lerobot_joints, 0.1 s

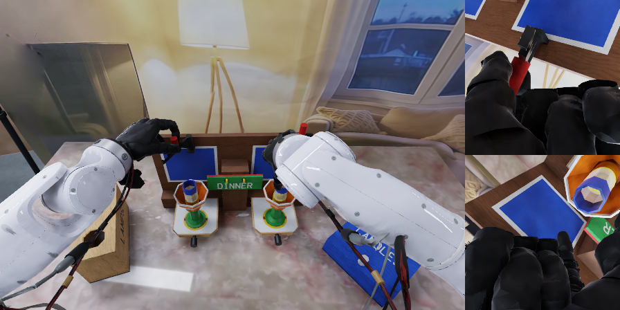R joints -37 -51 30 -112 -67 15 67, 498 -116 260, 0 0 -100, -100 4 0, 50, tips -27 -119 183, -23 -183 187, -18 -134 104, -4 -136 98, 14 -135 95. L joints 71 -40 -63 -115 15 25 -6, 527 132 329, 26 -93 -27, 96 27 0, 11, tips 18 143 190, 14 166 179, 1 131 108, 14 131 99, 30 132 94. Camera 84 -9 723, 71 2 -70, 3 -100 0
{"right_j1.pos": -37.4, "right_j2.pos": -50.6, "right_j3.pos": 30.5, "right_j4.pos": -112.2, "right_j5.pos": -67.0, "right_j6.pos": 14.9, "right_j7.pos": 66.5, "right_grip.pos": 52, "right_thumb_x.pos": -27.1, "right_thumb_y.pos": -119.2, "right_thumb_z.pos": 183.1, "right_index_x.pos": -22.6, "right_index_y.pos": -182.9, "right_index_z.pos": 187.4, "right_middle_x.pos": -17.9, "right_middle_y.pos": -134.0, "right_middle_z.pos": 104.1, "right_ring_x.pos": -4.0, "right_ring_y.pos": -136.0, "right_ring_z.pos": 97.9, "right_little_x.pos": 13.6, "right_little_y.pos": -134.6, "right_little_z.pos": 95.2, "left_j1.pos": 70.9, "left_j2.pos": -39.9, "left_j3.pos": -63.3, "left_j4.pos": -115.1, "left_j5.pos": 15.0, "left_j6.pos": 24.8, "left_j7.pos": -6.5, "left_grip.pos": 12, "left_thumb_x.pos": 18.1, "left_thumb_y.pos": 143.4, "left_thumb_z.pos": 189.6, "left_index_x.pos": 14.0, "left_index_y.pos": 166.0, "left_index_z.pos": 179.1, "left_middle_x.pos": 0.8, "left_middle_y.pos": 130.6, "left_middle_z.pos": 108.2, "left_ring_x.pos": 13.9, "left_ring_y.pos": 130.9, "left_ring_z.pos": 98.7, "left_little_x.pos": 30.2, "left_little_y.pos": 131.5, "left_little_z.pos": 93.9}

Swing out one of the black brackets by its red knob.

{"right_j1.pos": -37.4, "right_j2.pos": -50.6, "right_j3.pos": 30.5, "right_j4.pos": -112.2, "right_j5.pos": -67.0, "right_j6.pos": 14.9, "right_j7.pos": 66.5, "right_grip.pos": 54, "right_thumb_x.pos": -26.9, "right_thumb_y.pos": -119.3, "right_thumb_z.pos": 183.1, "right_index_x.pos": -22.4, "right_index_y.pos": -182.7, "right_index_z.pos": 187.4, "right_middle_x.pos": -17.9, "right_middle_y.pos": -134.0, "right_middle_z.pos": 104.1, "right_ring_x.pos": -4.1, "right_ring_y.pos": -136.0, "right_ring_z.pos": 97.9, "right_little_x.pos": 13.6, "right_little_y.pos": -134.6, "right_little_z.pos": 95.1, "left_j1.pos": 70.7, "left_j2.pos": -41.8, "left_j3.pos": -61.9, "left_j4.pos": -117.6, "left_j5.pos": 17.0, "left_j6.pos": 29.7, "left_j7.pos": -5.6, "left_grip.pos": 9, "left_thumb_x.pos": 17.9, "left_thumb_y.pos": 143.3, "left_thumb_z.pos": 189.7, "left_index_x.pos": 13.9, "left_index_y.pos": 166.2, "left_index_z.pos": 179.2, "left_middle_x.pos": 0.8, "left_middle_y.pos": 130.6, "left_middle_z.pos": 108.2, "left_ring_x.pos": 13.9, "left_ring_y.pos": 130.9, "left_ring_z.pos": 98.7, "left_little_x.pos": 30.2, "left_little_y.pos": 131.5, "left_little_z.pos": 93.9}
